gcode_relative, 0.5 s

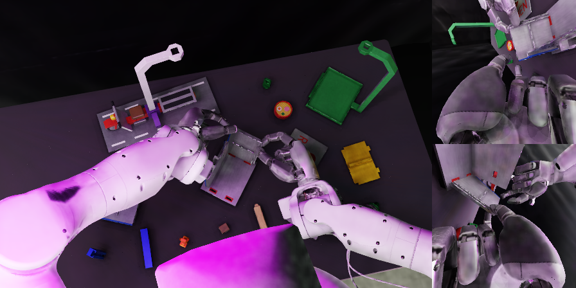R 442 -131 88, 59 73 -35, -63 68 38, 5, tips -43 -88 194, -42 -98 194, -28 -77 98, -6 -78 91, 12 -85 82. L 493 -69 117, -6 -81 -58, 63 42 -66, 23, tips -45 81 195, -45 111 194, -26 79 99, -6 81 93, 13 87 83. Camera 172 34 1059, 29 -6 -96, -21 -98 0

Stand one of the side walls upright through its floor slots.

T1 G91 G1 X-11.4 Y9.6 Z3.5 A-6.5 B-7.6 C0.8 S0.0
T2 G91 G1 X0.0 Y0.0 Z0.0 A0.0 B0.0 C0.0 S25.0
